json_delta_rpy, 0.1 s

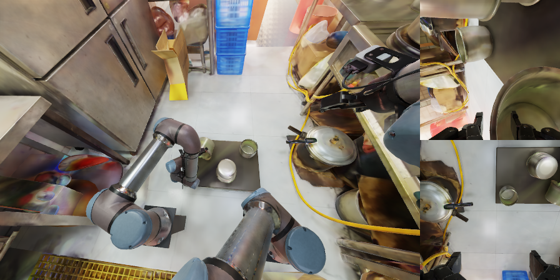R 369 -346 878, 49 -4 -87, 2 100 -3, 88. L 512 120 218, 64 -66 -40, -7 46 -88, 38. Camera 61 -18 1204, 48 10 -87, 9 -99 -6

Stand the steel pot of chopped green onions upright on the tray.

{"left": {"position": {"x": -0.1, "y": 0.1, "z": 1.0}, "grip": 0.00}}
